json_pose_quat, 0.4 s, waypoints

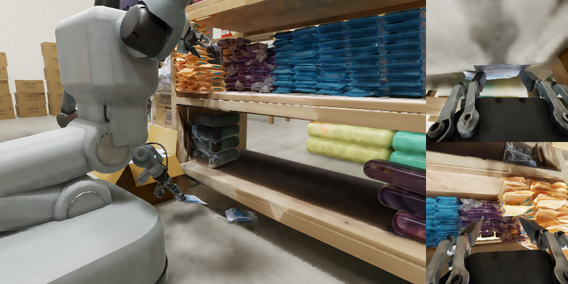R 405 -18 726, 83 7 -55, -9 100 0, 80. L 351 89 82, 57 -20 -79, 29 96 -3, 68. Camera -402 -795 624, 72 66 -22, 68 -74 0
{"right": {"position": [0.405, -0.018, 0.726], "rotation": [0.471, -0.041, 0.881, 0.021], "gripper": 0.080}, "left": {"position": [0.351, 0.089, 0.082], "rotation": [0.315, 0.135, 0.937, -0.059], "gripper": 0.068}}

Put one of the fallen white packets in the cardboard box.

{"right": {"position": [0.404, -0.018, 0.726], "gripper": 0.081}, "left": {"position": [0.278, 0.110, 0.168], "rotation": [0.312, 0.136, 0.938, -0.065], "gripper": 0.050}}
